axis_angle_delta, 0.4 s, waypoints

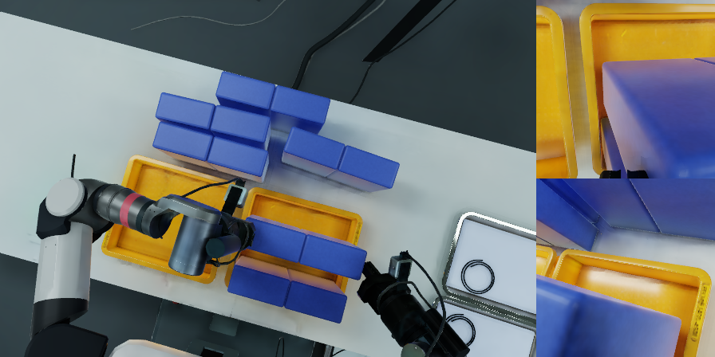R 272 -325 270, 50 52 -69, 28 -86 -44, 0. L 278 -4 283, 7 -22 -97, -3 -98 21, 0. Camera 338 -70 1269, 8 3 -100, 26 -97 -1

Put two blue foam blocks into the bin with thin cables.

right position: -0.5 1.1 0.3; rotation: 0.72 0.05 0.69 1.7
left position: -0.4 -0.7 0.4; rotation: -0.89 -0.11 -0.44 1.5
